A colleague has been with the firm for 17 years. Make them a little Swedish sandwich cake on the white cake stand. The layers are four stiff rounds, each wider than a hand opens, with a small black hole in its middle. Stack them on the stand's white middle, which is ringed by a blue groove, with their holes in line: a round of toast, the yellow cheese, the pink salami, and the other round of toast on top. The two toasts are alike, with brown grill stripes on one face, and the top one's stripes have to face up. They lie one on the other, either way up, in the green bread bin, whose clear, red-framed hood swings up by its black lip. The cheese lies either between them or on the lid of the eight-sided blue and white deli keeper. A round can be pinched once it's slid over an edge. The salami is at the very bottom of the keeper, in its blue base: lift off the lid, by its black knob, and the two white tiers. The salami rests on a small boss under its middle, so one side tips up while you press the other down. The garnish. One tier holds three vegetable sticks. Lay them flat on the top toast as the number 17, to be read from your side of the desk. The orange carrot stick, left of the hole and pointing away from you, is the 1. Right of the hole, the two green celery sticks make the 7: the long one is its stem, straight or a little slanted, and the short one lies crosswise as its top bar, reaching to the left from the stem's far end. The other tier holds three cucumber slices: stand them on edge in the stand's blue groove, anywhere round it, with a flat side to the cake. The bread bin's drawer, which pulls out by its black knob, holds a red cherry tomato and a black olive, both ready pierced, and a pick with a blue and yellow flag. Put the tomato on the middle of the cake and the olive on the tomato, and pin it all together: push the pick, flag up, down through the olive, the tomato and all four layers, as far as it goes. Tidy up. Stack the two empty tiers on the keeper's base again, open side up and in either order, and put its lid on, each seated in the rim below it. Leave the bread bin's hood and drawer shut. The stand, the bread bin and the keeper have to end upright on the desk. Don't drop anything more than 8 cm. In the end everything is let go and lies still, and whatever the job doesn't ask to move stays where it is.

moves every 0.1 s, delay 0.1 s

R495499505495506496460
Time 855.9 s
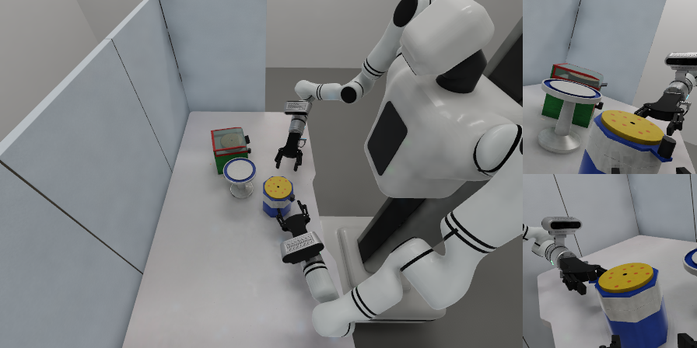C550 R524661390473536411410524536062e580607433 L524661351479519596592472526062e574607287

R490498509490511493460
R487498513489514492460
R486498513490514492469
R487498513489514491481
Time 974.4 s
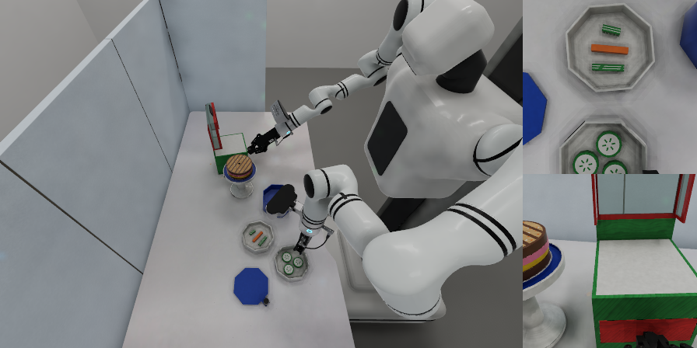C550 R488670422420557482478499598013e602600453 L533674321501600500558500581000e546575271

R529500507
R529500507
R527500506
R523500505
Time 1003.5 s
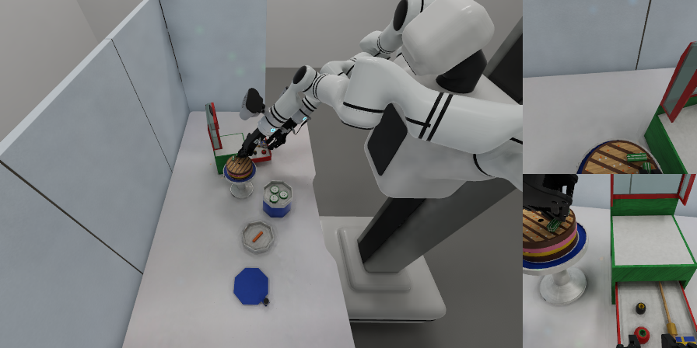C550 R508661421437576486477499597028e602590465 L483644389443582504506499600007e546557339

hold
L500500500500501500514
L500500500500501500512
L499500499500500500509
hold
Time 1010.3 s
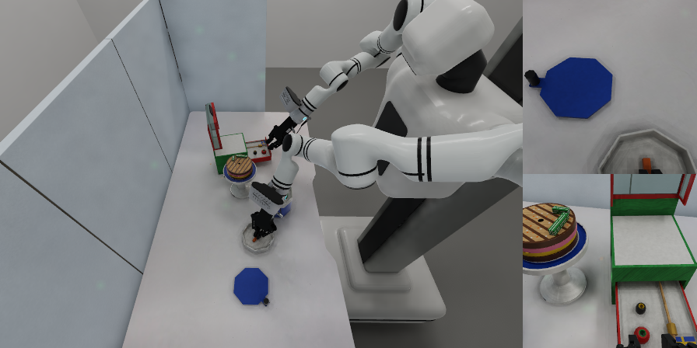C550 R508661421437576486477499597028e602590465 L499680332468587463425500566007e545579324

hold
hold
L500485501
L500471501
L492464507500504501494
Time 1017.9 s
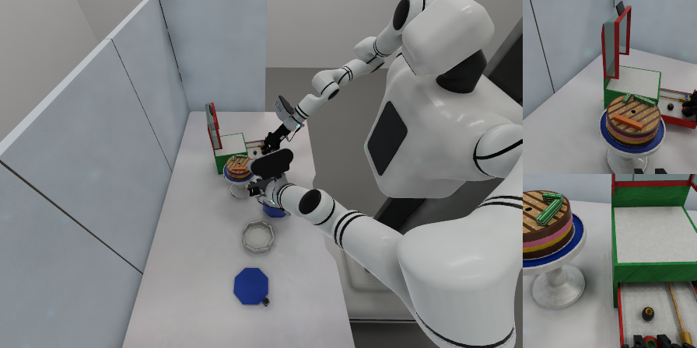C550 R503668419437577486477500597018e597593462 L497641359462564567587499549016e545557263

R495469496
R494475492500499500490
R487474478500496500490
R481471468500495500490
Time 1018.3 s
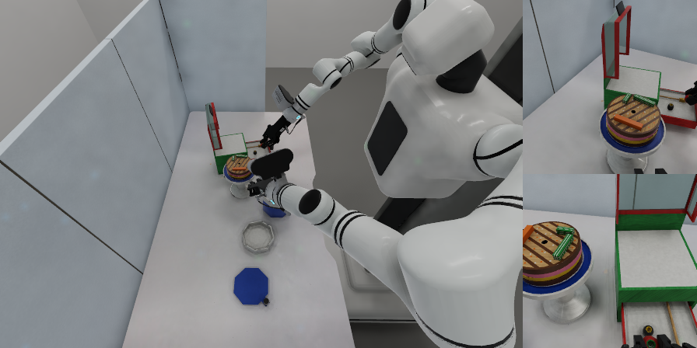C550 R501657416438577485476500597018e592590464 L497641359462564567587499549016e545557263

R477467460500494501504
R477467458500493501500
R476468456499493501490
R476470456499493500490
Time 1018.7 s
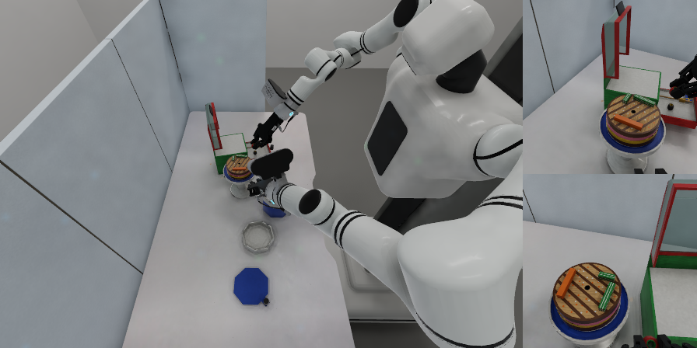C550 R492644402439577480469499595018e575589460 L497641359462564567587499549016e545557263

R480481461500493500504
R484491469500494501500
R489497477500496500490
R492498480500497500490
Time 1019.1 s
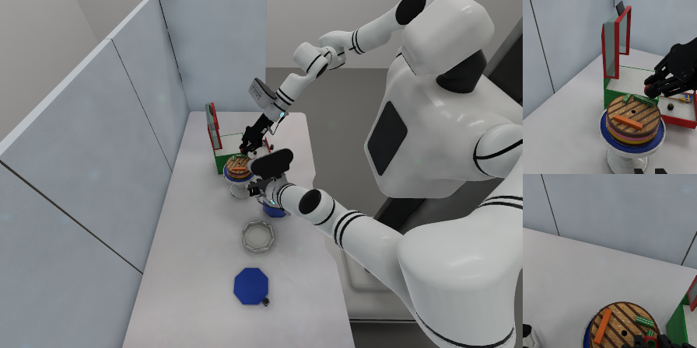C550 R485638389440577475461499592018e561587453 L497641359462564567587499549016e545557263

R494498485
R496502489500498500490
R496504491
R498503493
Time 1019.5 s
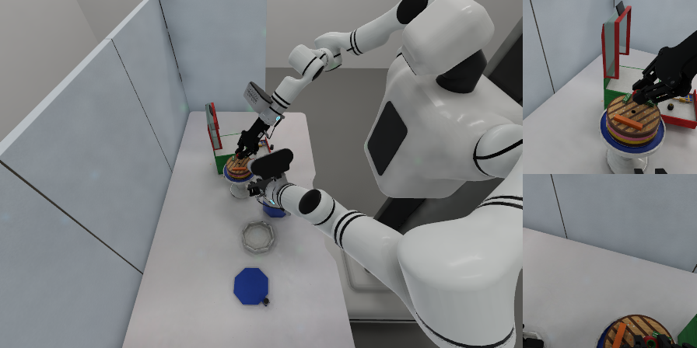C550 R482638383441577474459499591018e557586450 L497641359462564567587499549016e545557263

R499503496
R500505499
R500506499
R500506499
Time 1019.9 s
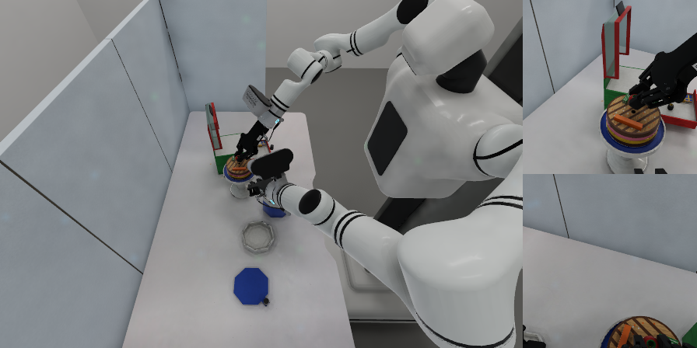C550 R482640382441576474458499591018e557587449 L497641359462564567587499549016e545557263

R500506499
R501506500
R501504500
R500502499
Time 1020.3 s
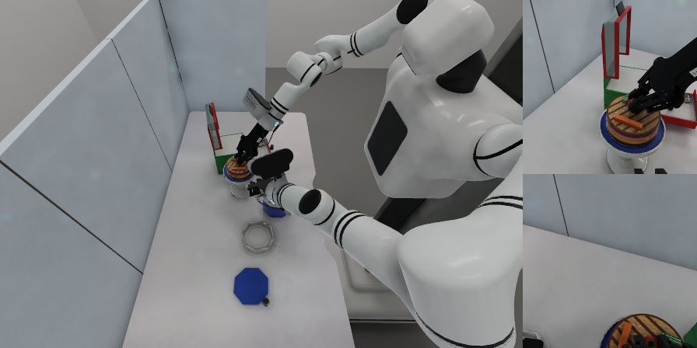C550 R482642382441576474458499591018e558588448 L497641359462564567587499549016e545557263

hold
hold
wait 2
R501501499499499501490
R501502500
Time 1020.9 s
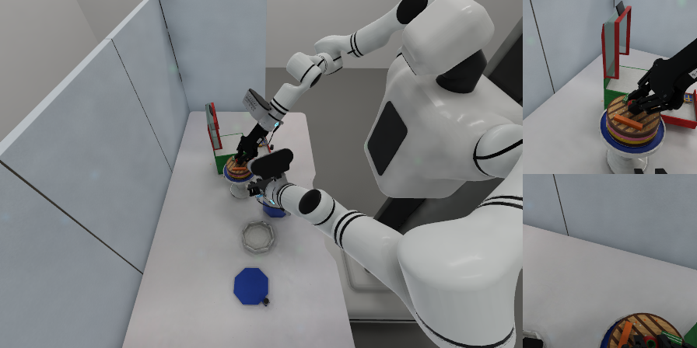C550 R482642382441576473458500591018e558588448 L497641359462564567587499549016e545557263

R502504501
R500503501
R500502500
hold
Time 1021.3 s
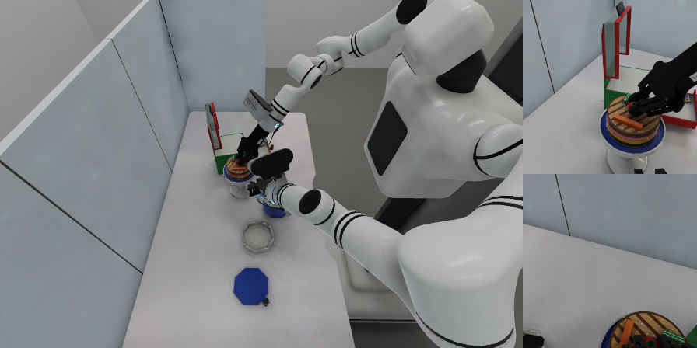C550 R482643382441576473458500591018e559589449 L497641359462564567587499549016e545557263

hold
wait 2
R500500500500500501514
R500500500500500501509
R501500500500500500506
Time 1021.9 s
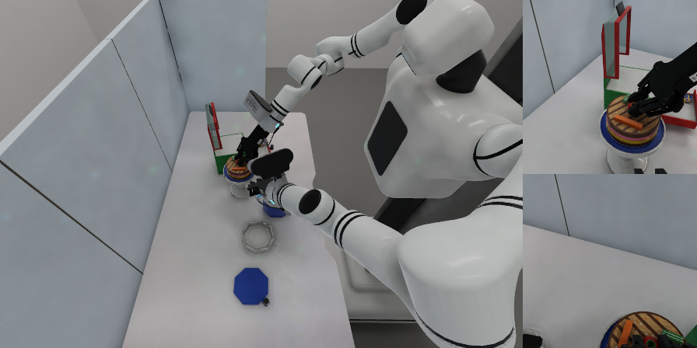C550 R482643382440575473458499591023e559589449 L497641359462564567587499549016e545557263

hold
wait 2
R503488502
R505477504
R505480508
